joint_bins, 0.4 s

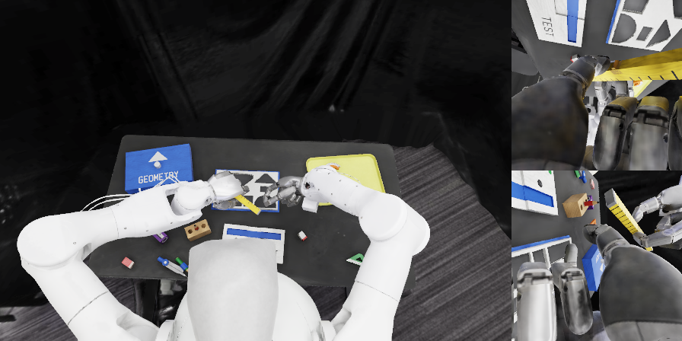R joints 105 -28 -58 75 -2 26 10, 436 -69 137, -55 77 -33, -59 -7 80, 21, tips -43 -82 197, -41 -108 196, -22 -77 99, -3 -78 93, 16 -85 82. L joints 112 -44 -36 110 -95 -2 -6, 432 24 201, 15 -21 -97, 76 -60 25, 17, tips -45 79 195, -47 105 194, -28 75 100, -8 77 94, 9 86 86. Camera 78 -28 1154, 43 -1 -90, -1 -100 0

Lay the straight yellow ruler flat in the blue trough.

120 121 129 133 126 108 141 61 128 129 128 128 128 128 128 128 128 128 128 128 128 128 128 128 128 128 128 128 128 128 24 128 128 128 128 128 128 128 128 128 128 128 128 128 128 128
